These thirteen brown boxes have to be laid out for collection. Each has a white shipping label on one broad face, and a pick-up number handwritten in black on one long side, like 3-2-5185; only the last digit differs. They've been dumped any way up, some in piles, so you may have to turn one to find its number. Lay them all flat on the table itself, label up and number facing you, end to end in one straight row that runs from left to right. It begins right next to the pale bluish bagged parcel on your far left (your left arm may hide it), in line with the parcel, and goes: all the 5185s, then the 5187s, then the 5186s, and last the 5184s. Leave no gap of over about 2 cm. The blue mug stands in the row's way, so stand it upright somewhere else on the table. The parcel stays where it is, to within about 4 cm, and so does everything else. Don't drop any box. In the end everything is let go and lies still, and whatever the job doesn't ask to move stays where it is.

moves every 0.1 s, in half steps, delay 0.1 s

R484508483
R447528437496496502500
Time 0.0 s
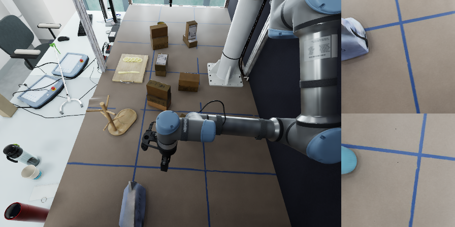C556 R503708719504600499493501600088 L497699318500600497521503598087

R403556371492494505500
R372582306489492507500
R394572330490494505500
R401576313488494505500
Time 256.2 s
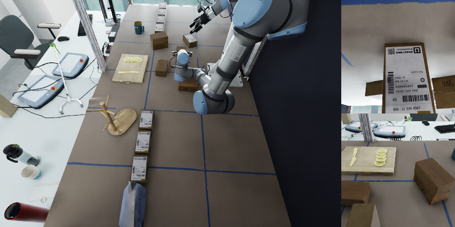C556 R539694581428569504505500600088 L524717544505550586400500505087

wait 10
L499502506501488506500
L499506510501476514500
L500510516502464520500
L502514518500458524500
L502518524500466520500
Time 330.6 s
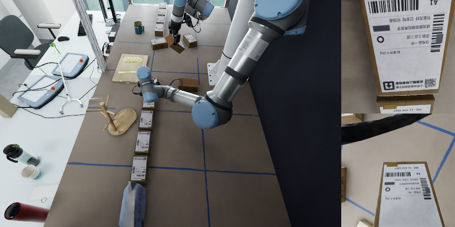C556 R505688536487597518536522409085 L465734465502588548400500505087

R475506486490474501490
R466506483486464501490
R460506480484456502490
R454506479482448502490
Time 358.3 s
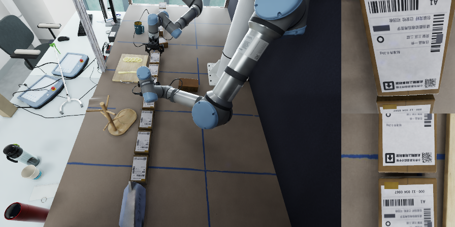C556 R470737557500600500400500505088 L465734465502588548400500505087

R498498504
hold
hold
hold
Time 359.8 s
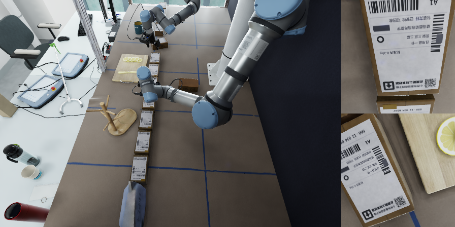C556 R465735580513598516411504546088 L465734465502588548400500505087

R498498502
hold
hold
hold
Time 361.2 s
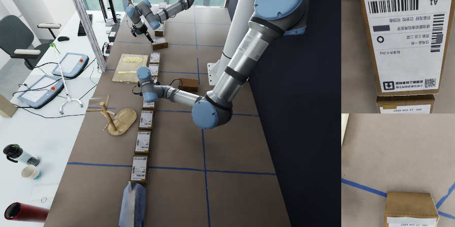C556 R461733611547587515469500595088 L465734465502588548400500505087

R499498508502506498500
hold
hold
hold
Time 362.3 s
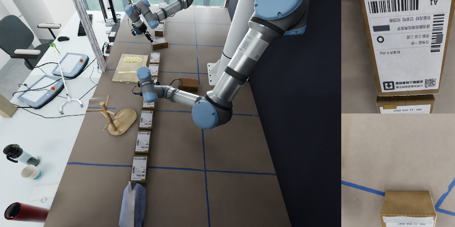C556 R462735611551586503477510597088 L465734465502588548400500505087

R519538510477514492500
R519536510487508495500
R518528500494504499500
R517520490
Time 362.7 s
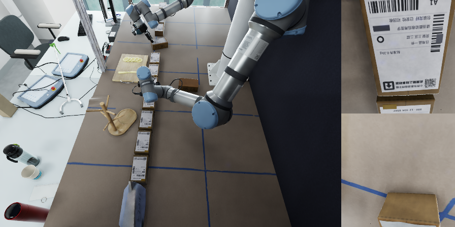C556 R463738612553584492482520596088 L465734465502588548400500505087

R517518488504496502500
R515516488512492503500
R516520496523486506500
R516526502531482509500
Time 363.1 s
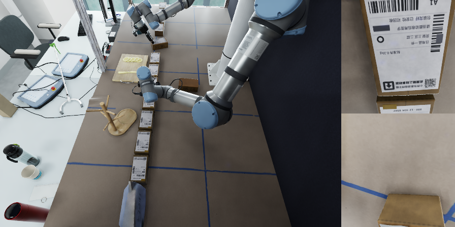C556 R465740612553585495481517597088 L465734465502588548400500505087

R514526503529482509500
R515526505525484508500
R515526505521488506500
R515526505517490504500
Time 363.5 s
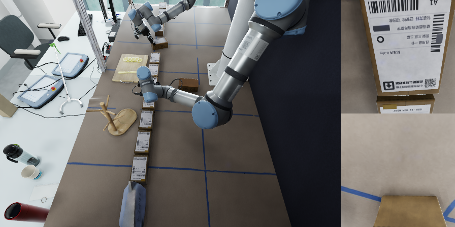C556 R467743613550586509474505596088 L465734465502588548400500505087

R515524505510492503500
R512524503506494503500
R510518503
R508514503
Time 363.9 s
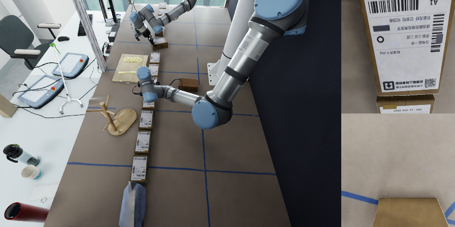C556 R468746613548587514471501596088 L465734465502588548400500505087

R508508501502500500460
R506504499502500500460
R506500499502500500460
R504496500
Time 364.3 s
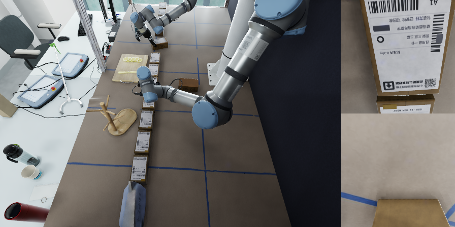C556 R468746613548587515470500596082 L465734465502588548400500505087

R504484500500500500460
R502474502500500498460
R502462500500500500460
R498456502500500500460
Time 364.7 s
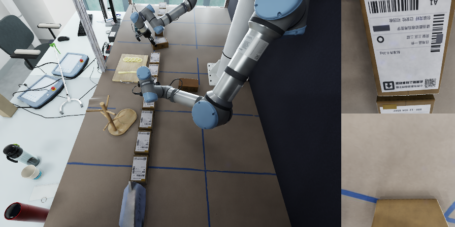C556 R469745613548587515470500596079 L465734465502588548400500505087

R498458502
R498470502
R498480502
R496488504
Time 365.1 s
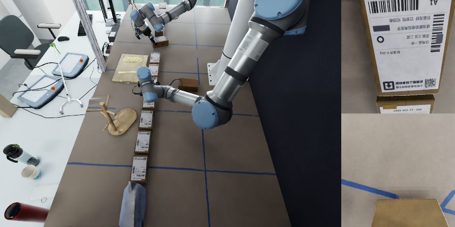C556 R469740613548587515470500595079 L465734465502588548400500505087

R496492504
R496496504
R498496502
hold
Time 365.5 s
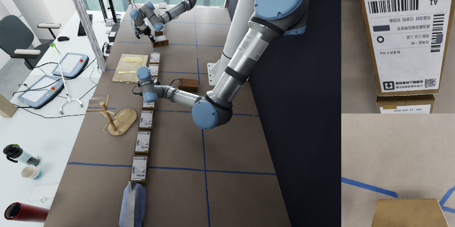C556 R469740613548587515470500596079 L465734465502588548400500505087

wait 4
R502504496500494500490
R505506489498478500490
R510510475498456502490
R514512456496428502490
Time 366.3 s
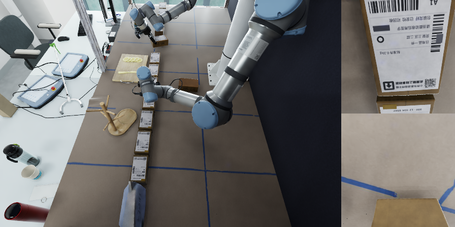C556 R469739613547587516468500595079 L465734465502588548400500505087

R516512440496404502490
R514508422496384502490
R513504408498370502490
R510498399500364500490
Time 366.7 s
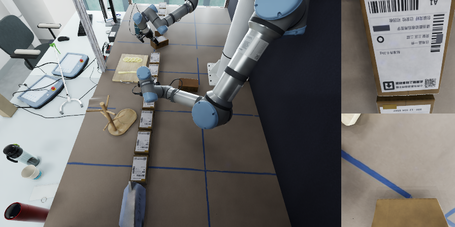C556 R470741608538587531436500577079 L465734465502588548400500505087

R507490393502368500490
R505486393504378500490
R504482403504396500490
R502484421504422500490
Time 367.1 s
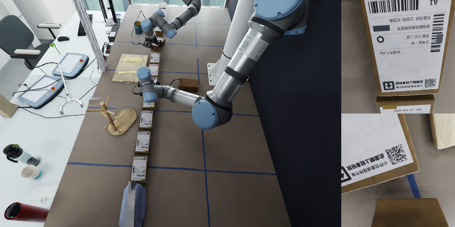C556 R471740596516587546405500533079 L465734465502588548400500505087

R503488445502448500490
R503492466502470500490
R502496480500484500490
R501498486500492500490
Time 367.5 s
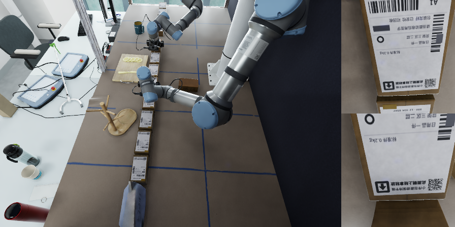C556 R471739589503587550400500507079 L465734465502588548400500505087

R501500490
R501500492
R501500494
R502500496
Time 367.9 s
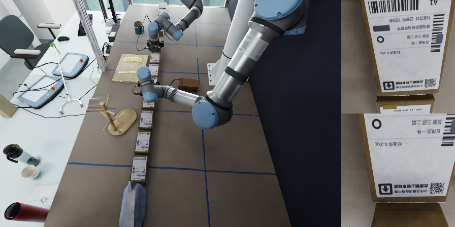C556 R471738588502587550400500505079 L465734465502588548400500505087

hold
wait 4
R500512502
R500524502
R500532502
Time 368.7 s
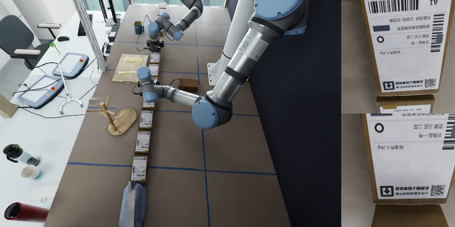C556 R471739588502587550400500505079 L465734465502588548400500505087

R500538502
R500538502
R500532502
R500528502
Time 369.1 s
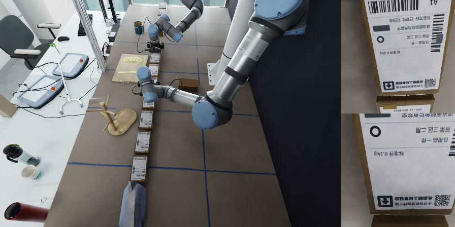C556 R472743588502587550400500505079 L465734465502588548400500505087

R500520500
R500514502
R500508502500500500514
R500504502500500500509
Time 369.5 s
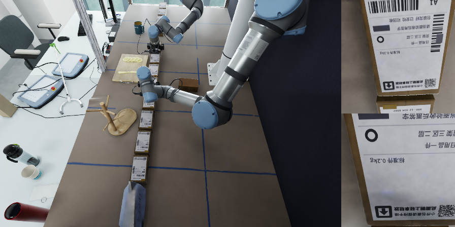C556 R471745588502587550400500505079 L465734465502588548400500505087

R500502502500500500509
R500500502500500500509
R500490496502500500509
R501480490
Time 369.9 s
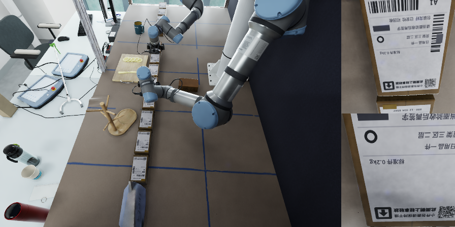C556 R471745588502587549400500505088 L465734465502588548400500505087

R500470484
R498460476
R497456474
R497454474
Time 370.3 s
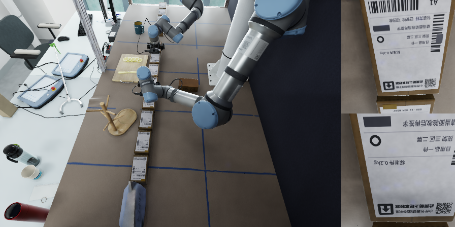C556 R472742586503586550400500505088 L465734465502588548400500505087

R495454474
R495452474
R496462480
R497472486
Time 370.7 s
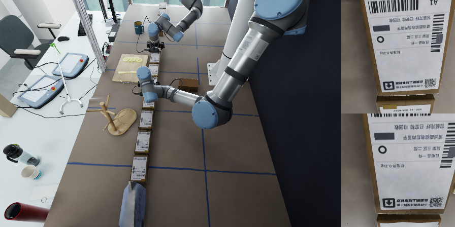C556 R472738583503586550400500505088 L465734465502588548400500505087

R495482492
R496490496
R496494498
hold
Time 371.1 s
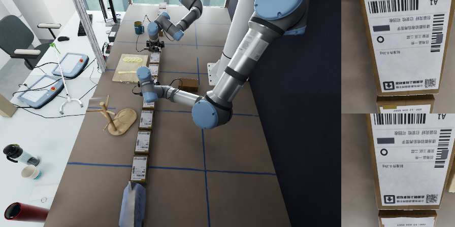C556 R471735582502586550400500505088 L465734465502588548400500505087

hold
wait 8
L515500486
L555494452
L611480406
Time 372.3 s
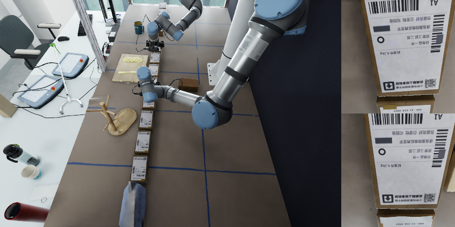C556 R471735582502586550400500505088 L466734464502588548400500505087

L668458369
L706436349
L669442379
L664432391
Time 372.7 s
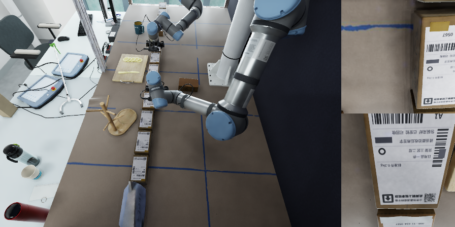C556 R471735582502586550400500505088 L485729448502588548400500505087

L629438419
L593454444
L559470468
L532484483
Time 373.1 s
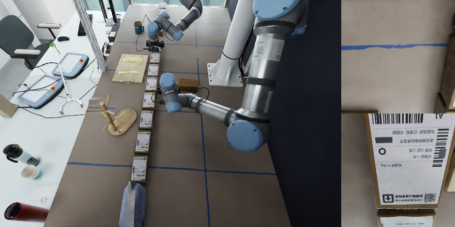C556 R471735582502586550400500505088 L499723439502588548400500505087

L517492492
L510496497
L506498499
hold
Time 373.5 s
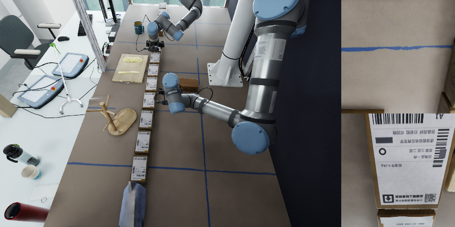C556 R471735582502586550400500505088 L501722438502588548400500505087

hold
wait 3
R501498494498504500500
R508496479492510505500
R516490456485520512500
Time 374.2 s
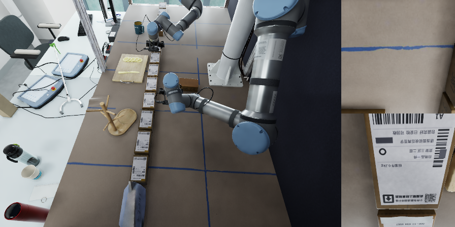C556 R471735582503587550400500506088 L502722438502588548400500505087

R525482427476532517500
R538476402468542521500
R550468382462552522500
R559458367458560522500
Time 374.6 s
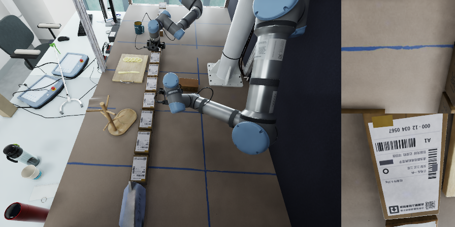C556 R475733572502592540402494520088 L502722438502588548400500505087

R566450361456566521500
R571442362455568517500
R571440368457566510500
R569440383460558506500
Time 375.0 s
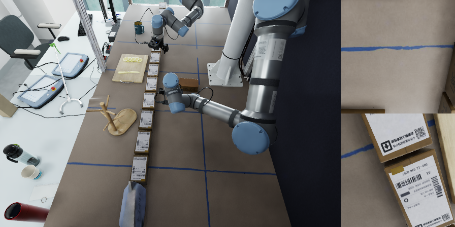C556 R482727555503598522412492547088 L502722438502588548400500505087

R561446403466550503500
R547458429476536500500
R532472455484524500500
R519484474492514499500
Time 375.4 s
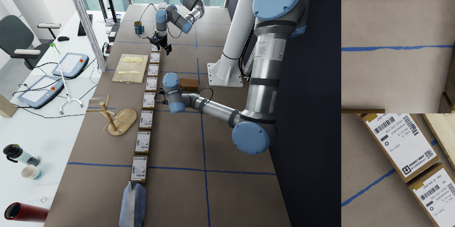C556 R489720544504600508423498564088 L502722438502588548400500505087

R509492487496508500500
R506498495
hold
hold
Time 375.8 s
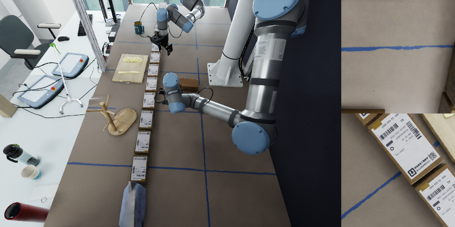C556 R490719542504600506425499566088 L502722438502588548400500505087

hold
R502504496500502498500
R506510479500508496500
R514520454499520490500
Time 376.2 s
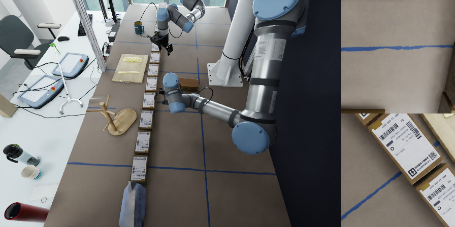C556 R491720542504600506426499567088 L502722438502588548400500505087

R524532423498532484500
R536540394498546478500
R549548368499558474500
R561550349501568468500
